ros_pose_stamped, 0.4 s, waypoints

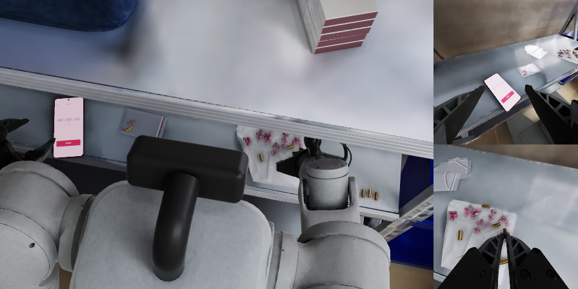R 355 -182 27, 54 15 -83, 26 -96 0, 6. L 254 399 139, 74 -33 -59, -41 -91 0, 82. Camera -87 -63 1232, 33 6 -94, 19 -98 0
right_pose: {position: {x: 0.3550, y: -0.1820, z: 0.0272}, orientation: {x: -0.948, y: -0.128, z: -0.288, w: 0.040}}
right_gripper: {position: 0.0059}
left_pose: {position: {x: 0.2536, y: 0.3992, z: 0.1387}, orientation: {x: 0.872, y: -0.185, z: 0.443, w: 0.095}}
left_gripper: {position: 0.0822}

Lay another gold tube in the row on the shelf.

right_pose: {position: {x: 0.3112, y: -0.2661, z: 0.0222}, orientation: {x: -0.956, y: -0.045, z: -0.289, w: 0.012}}
right_gripper: {position: 0.0028}
